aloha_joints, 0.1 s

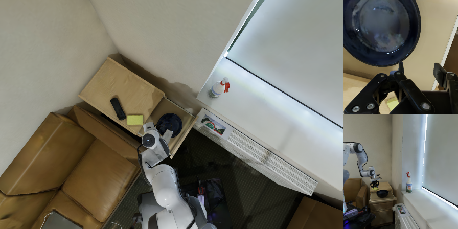R joints 16 27 -4 -126 -11 160 -33, 578 109 91, 14 -8 -99, -80 58 -16, 54. Camera 491 28 1373, 15 -4 -99, -19 -98 1
[0.271, 0.471, -0.070, -2.191, -0.194, 2.797, -0.577, 0.61]

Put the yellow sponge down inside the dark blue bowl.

[0.168, 0.573, 0.062, -2.003, -0.125, 2.706, -0.775, 0.72]
